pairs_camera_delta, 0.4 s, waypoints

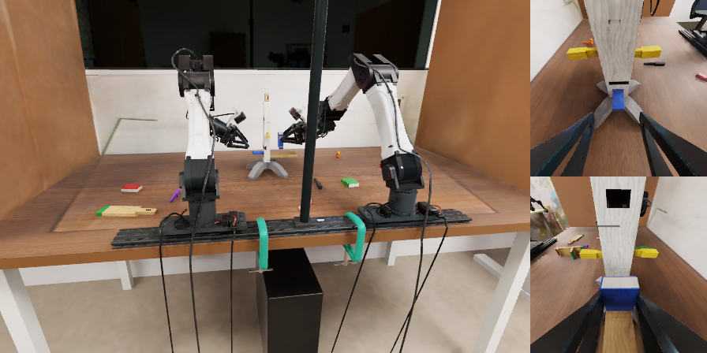R 69 -146 1066, -96 29 3, -9 -38 92, 40. L -75 -124 1055, 85 45 29, 12 36 -92, 59. Camera 378, 0 -93 -36

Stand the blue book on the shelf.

R: position x=-12 y=+0 z=-4 rotation rx=-0.7 ry=-2.1 rz=+0.8 grip=-11 | L: position x=+0 y=+0 z=+0 rotation rx=+0.2 ry=-0.3 rz=-0.2
